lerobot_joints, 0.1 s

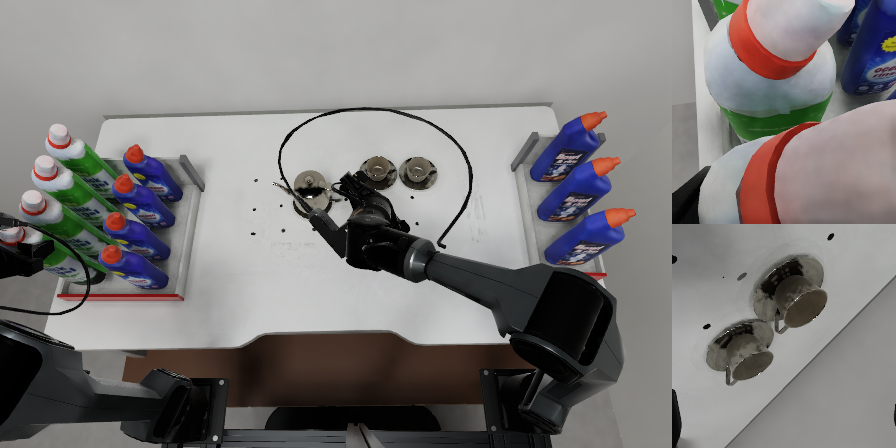R joints 56 107 -72 -49 51 -44, 346 -54 172, 66 -12 -74, 63 62 47, 91. L joints 69 91 -68 -45 68 94, 256 549 231, 63 -11 -77, -17 -98 -1, 65. Camera -11 7 862, 41 2 -91, -2 -100 -3
{"right_j1.pos": 55.6, "right_j2.pos": 106.6, "right_j3.pos": -71.6, "right_j4.pos": -48.7, "right_j5.pos": 51.2, "right_j6.pos": -43.6, "right_grip.pos": 91, "left_j1.pos": 69.2, "left_j2.pos": 91.1, "left_j3.pos": -68.4, "left_j4.pos": -45.0, "left_j5.pos": 68.2, "left_j6.pos": 94.0, "left_grip.pos": 65}

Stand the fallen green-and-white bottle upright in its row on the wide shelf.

{"right_j1.pos": 55.6, "right_j2.pos": 106.6, "right_j3.pos": -71.6, "right_j4.pos": -48.7, "right_j5.pos": 51.2, "right_j6.pos": -43.6, "right_grip.pos": 92, "left_j1.pos": 69.2, "left_j2.pos": 91.1, "left_j3.pos": -68.3, "left_j4.pos": -45.0, "left_j5.pos": 68.2, "left_j6.pos": 94.1, "left_grip.pos": 25}
